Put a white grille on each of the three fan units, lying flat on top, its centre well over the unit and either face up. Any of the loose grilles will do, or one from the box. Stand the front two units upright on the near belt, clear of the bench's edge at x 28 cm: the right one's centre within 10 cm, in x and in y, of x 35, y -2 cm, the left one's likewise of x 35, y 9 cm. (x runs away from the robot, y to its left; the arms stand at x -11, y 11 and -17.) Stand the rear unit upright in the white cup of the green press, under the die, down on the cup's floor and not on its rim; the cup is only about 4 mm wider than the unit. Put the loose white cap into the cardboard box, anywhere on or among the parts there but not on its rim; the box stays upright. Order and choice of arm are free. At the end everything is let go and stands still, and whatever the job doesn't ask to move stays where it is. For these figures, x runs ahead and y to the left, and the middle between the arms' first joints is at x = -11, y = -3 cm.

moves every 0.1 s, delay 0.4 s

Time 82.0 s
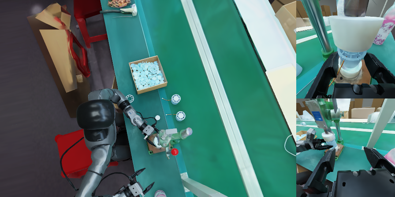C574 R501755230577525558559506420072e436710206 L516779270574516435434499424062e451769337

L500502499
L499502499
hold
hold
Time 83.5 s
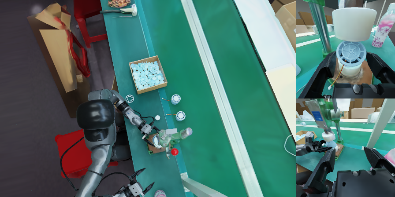C574 R501755230577525558559506420072e436710206 L514778271575499434434500425068e447771335

L499499501498500499472
L499499501499500499485
L499500500499500500487
L499500500499500500487
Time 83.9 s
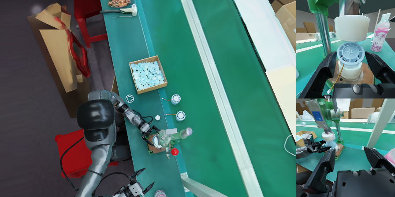C574 R501755230577525558559506420072e436710206 L514776272574487434434500425062e446772333

L499500500499500500487
hold
hold
hold
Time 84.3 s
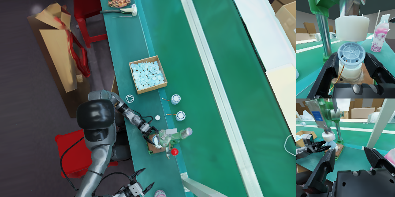C574 R501755230577525558559506420072e436710206 L514776272574486435434500425054e446772333

hold
L500498500502500502490
L500497500504500503490
L500497500506500506490
L501497499508500508490
L502498498510499510490
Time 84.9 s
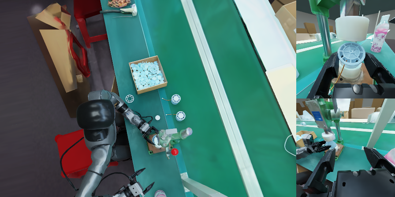C574 R501755230577525558559506420072e436710206 L514776272574486435434500425054e446772333

L503499498511499510490
L503500498511499511490
L503501499511499511490
L503502500511498511490
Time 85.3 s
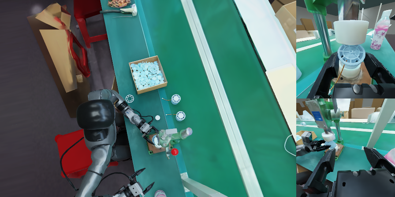C574 R501755230577525558559506420072e436710206 L514776272574496433433502426054e447771336

L503503500511498511490
L503504500510498510490
L503505500509499510490
L502504501506499506490
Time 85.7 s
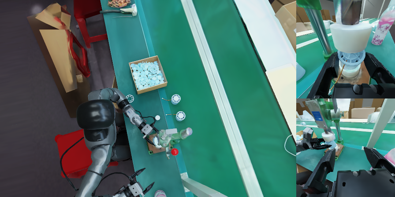C574 R501755230577525558559506420072e436710206 L514775271574514434433504426054e451769338

L501505502504499504490
L500504503502499502490
L500504503
L500504503
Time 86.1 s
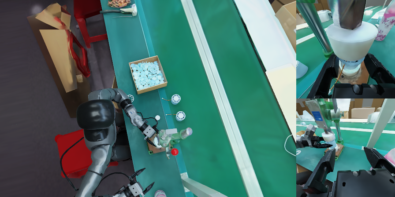C574 R501755230577525558559506420072e436710206 L515775270572528437433505426054e456767337

L501504503
L501504503
L501504503
L500503502
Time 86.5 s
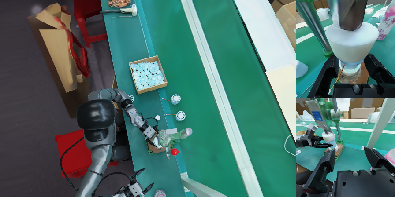C574 R501755230577525558559506420072e436710206 L516775270572530438434505425054e457767336

L500503502
L500503502
hold
hold
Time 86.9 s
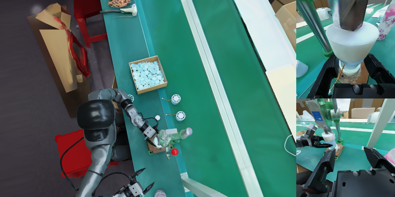C574 R501755230577525558559506420072e436710206 L516776270572530438434504425054e457767336

hold
L500501502
L500496502
L500495502
L500496502
L501499501
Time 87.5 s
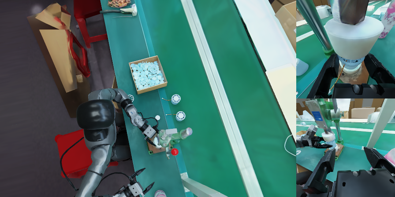C574 R501755230577525558559506420072e436710206 L515777270572532438434505425054e457767337

L501501501
L501503501
L501504501
L501505501
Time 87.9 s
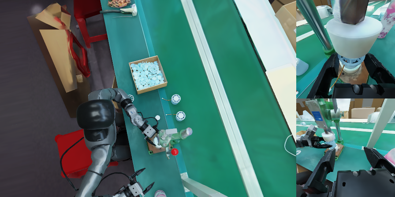C574 R501755230577525558559506420072e436710206 L515777271572532438433505425054e456767337

L501505501
L501503501
L501502501
hold
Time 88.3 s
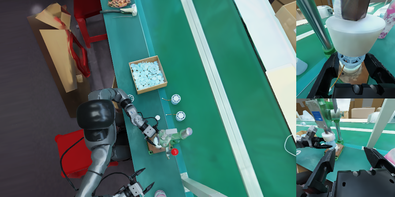C574 R501755230577525558559506420072e436710206 L515778271572531438434503425054e456767337

hold
hold
hold
L500500501500500500515
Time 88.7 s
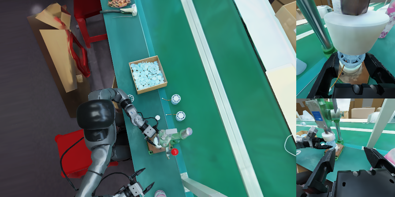C574 R501755230577525558559506420072e436710206 L515779271572531438434503425054e456767337

L500500501500500500515
L501498499500500499510
L501492496
L501493497
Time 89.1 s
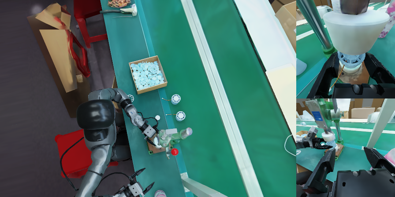C574 R501755230577525558559506420072e436710206 L515779271572531438433504425055e456767337

L501495498
L501496498
L500497499
hold
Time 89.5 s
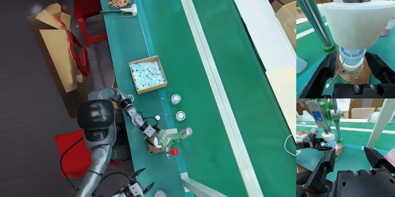C574 R501755230577525558559506420072e436710206 L515781272572533439434505425067e455767337

hold
hold
hold
L494500506499500501500
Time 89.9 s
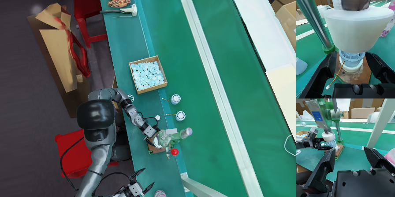C574 R501755230577525558559506420072e436710206 L515779271572532438433505426067e455767337

L488499511
L480495517497500503500
L476489520496500503500
L485494526498499504494
L497500529500498504494
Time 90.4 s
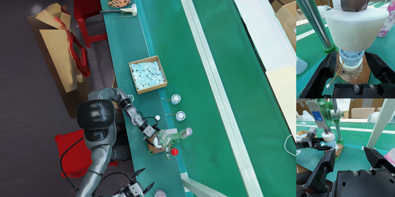C574 R501755230577525558559506420072e436710206 L514780272572532438433505426067e454767339

L508510541503496506489
L513516552505496509492
L515519555505495510500
L514519552505496510500
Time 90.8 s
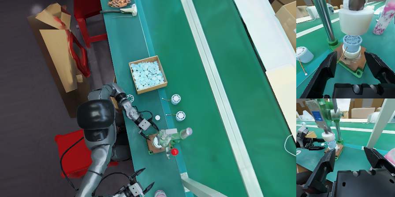C574 R501755230577525558559506420072e436710206 L508778281572534439435502424064e448765346

L511517538503497507500
L508516528502497506500e497498503
L505509515500498503500
L504504510
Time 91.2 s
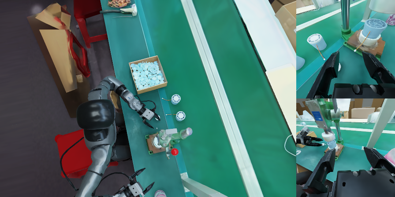C574 R501755230577525558559506420072e436710206 L512784299571545446438502421055e445760354

L502502506
L502501504
L501500504
L501500504
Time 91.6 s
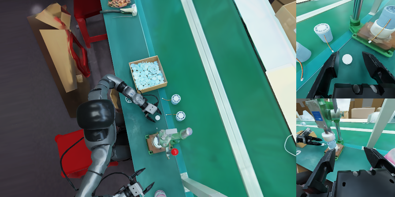C574 R501755230577525558559506420072e436710206 L514789306569550448440500420055e444758355

L501500503
L500501502
L500501502
hold
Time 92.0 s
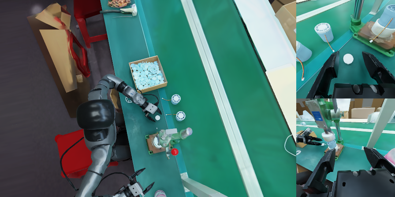C574 R501755230577525558559506420072e436710206 L514789307569550448440500420055e444758355

hold
hold
hold
L500506501
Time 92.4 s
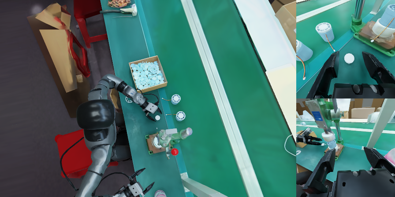C574 R501755230577525558559506420072e436710206 L514789308569551449440500420055e444758355

L500512502
L501516501
L500518499
L500515499
L500512499
L500508498
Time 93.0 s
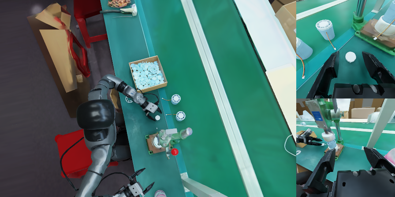C574 R501755230577525558559506420072e436710206 L515792309569551449441500419055e443759355

L499505498
L499502497500501499460
L499501497500501499460
L499500497500501500469
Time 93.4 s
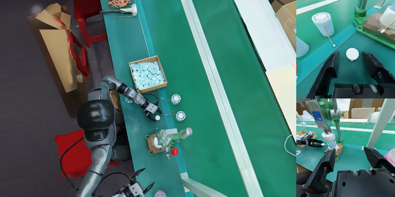C574 R501755230577525558559506420072e436710206 L515797309569551449441500419055e443760354

L499500497500501500482
L499500497500501500482
L499500497500501500482
L499500497
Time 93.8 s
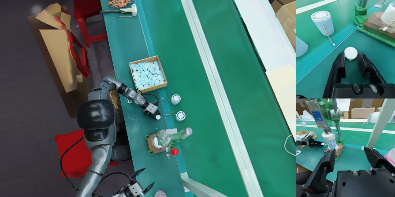C574 R501755230577525558559506420072e436710206 L515798309570551449441500419028e443761353

hold
hold
hold
hold
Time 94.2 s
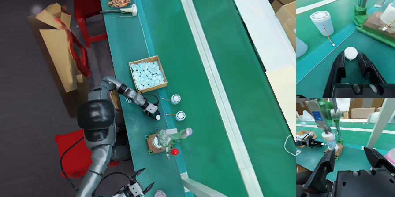C574 R501755230577525558559506420072e436710206 L515798309569551449441500420028e443761353

L500492505
L499484510
L498472525499502500490
L497465536498504500490
L495462549498505500490
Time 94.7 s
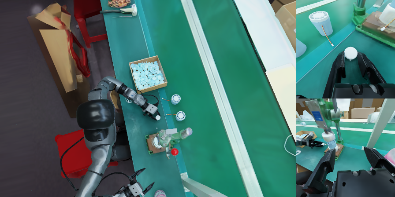C574 R501755230577525558559506420072e436710206 L514798308569551449440500420028e443760354

L494460553497506499490
L495460558496505498490
L495461560496504497490
L493468563497503496490
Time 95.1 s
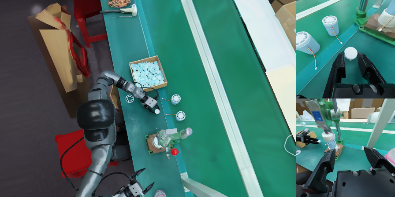C574 R501755230577525558559506420072e436710206 L512790319566553447437501422028e440753360

L491474566498502496490
L489489562499499497490
L487501556500498497490
L490508542501498497490
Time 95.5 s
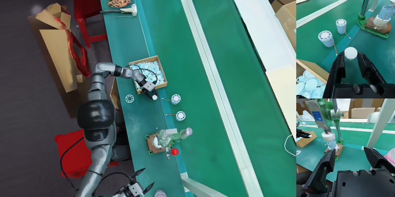C574 R501755230577525558559506420072e436710206 L508779338561553441431498428028e435741365

L492511531502498498490
L495508521
L496508514
L498506510
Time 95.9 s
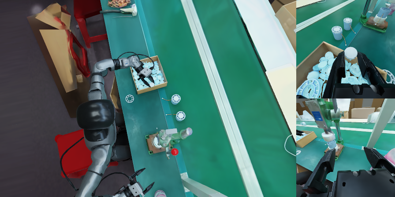C574 R501755230577525558559506420072e436710206 L504778356561550438430497429028e435740365

L499504508
L499501507
L499499506
L500498505501499499517
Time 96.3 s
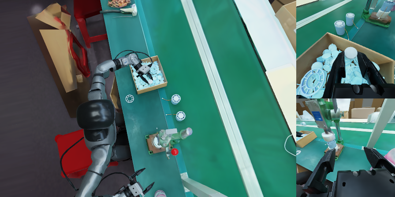C574 R501755230577525558559506420072e436710206 L502782362562550439430498428028e436744364

L500498505501499499517
L500498505501499500512
L500497506
L500497505
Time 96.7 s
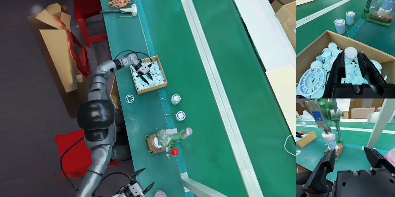C574 R501755230577525558559506420072e436710206 L502783362562550439430499428030e437745364

L500498503
L500498502
hold
hold
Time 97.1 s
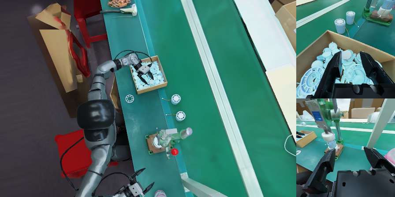C574 R501755230577525558559506420072e436710206 L502783363562551440430499428043e437745364

hold
hold
hold
hold
hold
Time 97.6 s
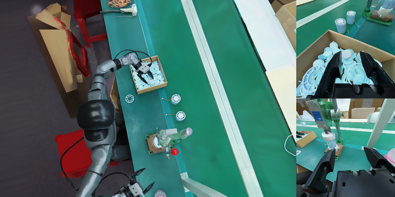C574 R501755230577525558559506420072e436710206 L502783363562551440431499428043e437744364

L496493498499500499500
L493485496498500498500
L483478487495502495505
L476474481493503491505
L469474475491503488517
L469472473491503486515
L465477470492502486511
